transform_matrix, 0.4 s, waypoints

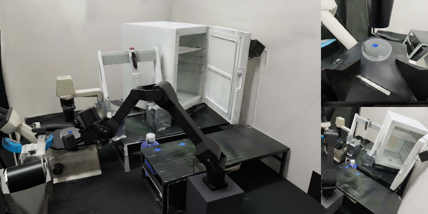R 432 406 42, 83 37 -42, 42 -91 3, 86. Camera -648 445 576, 87 -33 -36, -35 -94 0
matrix: 0.369 0.422 0.828 0.432 0.201 -0.906 0.373 0.406 0.907 0.029 -0.419 0.042; gripper: 0.086

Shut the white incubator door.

matrix: 0.308 0.508 0.805 0.316 0.198 -0.861 0.468 0.322 0.931 0.015 -0.366 0.104
